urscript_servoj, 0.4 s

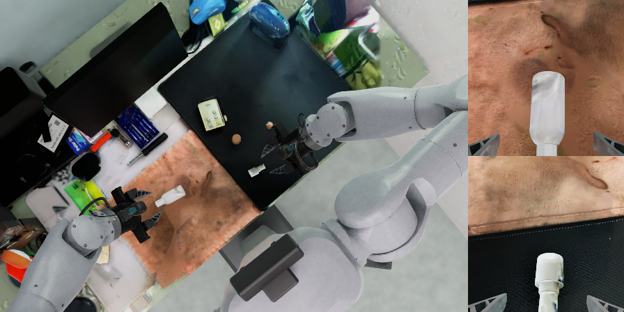R joints -62 -6 4 -116 28 -5 22, 191 -151 62, 10 70 -71, 99 -14 0, 42. L joints 164 38 -114 -105 -49 -10 -26, 289 142 86, -7 -60 -80, -99 12 0, 51. Camera 169 -20 1366, 7 -6 -100, -62 -79 0
servoj([-1.0767, -0.1047, 0.0704, -2.0285, 0.4824, -0.0882, 0.3871]) # right
rq_move(124) # right
servoj([2.8635, 0.6673, -1.9863, -1.8340, -0.8507, -0.1761, -0.4522]) # left
rq_move(99) # left

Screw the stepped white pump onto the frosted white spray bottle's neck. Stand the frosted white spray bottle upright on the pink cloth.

servoj([-1.0767, -0.1062, 0.0704, -2.0273, 0.4824, -0.0882, 0.3871]) # right
rq_move(123) # right
servoj([2.9202, 0.7400, -1.9801, -1.7762, -0.8604, -0.2441, -0.4372]) # left
rq_move(101) # left
